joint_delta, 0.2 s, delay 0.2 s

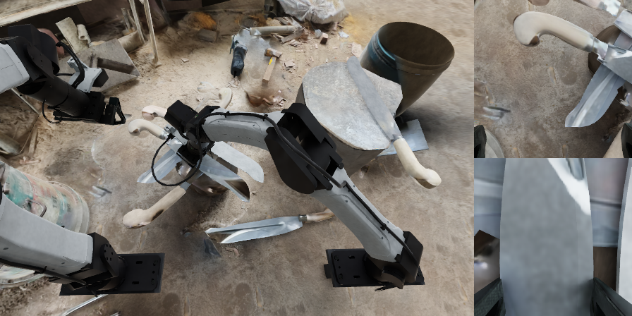R joints 53 153 122 -40 1 0, 349 157 180, 21 25 -95, 80 -60 2, 59. L joints 16 95 71 -49 11 22, 358 368 359, 33 -11 -94, -15 -99 6, 97. Camera -23 45 820, 49 -4 -87, -3 -100 3

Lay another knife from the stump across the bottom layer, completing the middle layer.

R503505499499507503459 L500500500500500500501
